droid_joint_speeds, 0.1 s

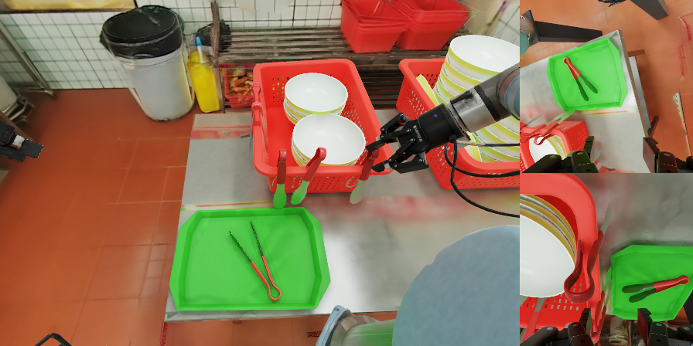R joints 52 -94 104 -76 -57 -135, 456 -298 285, 7 64 -76, -100 2 -8, 54. L joints 101 -106 96 -83 -122 23, 374 365 422, 14 -51 -85, 26 85 -47, 54. Camera 77 -17 745, 60 -2 -80, -3 -100 0

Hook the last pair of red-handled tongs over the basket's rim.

[0.37, -0.81, 0.76, -0.61, -0.31, -0.82, 0.38, 0.00, 0.00, 0.00, 0.00, 0.00, 0.00, 0.38]
